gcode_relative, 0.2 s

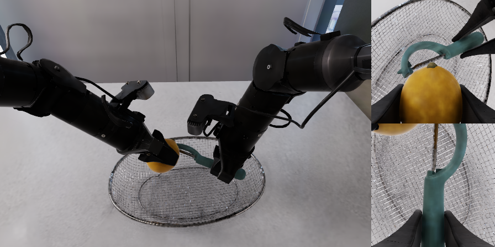R 319 -86 94, 8 31 -95, 94 -33 -3, 21. L 321 19 124, 12 -68 -73, -70 -58 42, 51. Camera -3 -22 469, 77 0 -64, -1 -100 0

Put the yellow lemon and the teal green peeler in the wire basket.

T1 G91 G1 X-1.2 Y1.8 Z-14.8 A-2.6 B2.5 C0.9 S0.0
T2 G91 G1 X-4.0 Y8.1 Z-11.8 A3.6 B-5.0 C-5.0 S24.6
